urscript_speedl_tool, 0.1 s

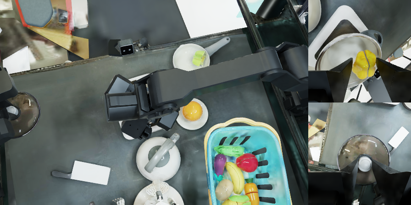R -330 593 175, 20 98 9, 48 -1 -88, 23. L -41 685 226, -28 91 31, -84 -39 38, 43. Camera 781, 1 95 31, 100 -1 0

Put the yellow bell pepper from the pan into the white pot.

speedl(in_tool([0.000, 0.000, 0.000, 0.00, 0.00, 0.00]), a=5) # right
rq_move(205) # right
speedl(in_tool([0.003, -0.006, 0.015, 0.00, 0.00, 0.00]), a=5) # left
rq_move(142) # left
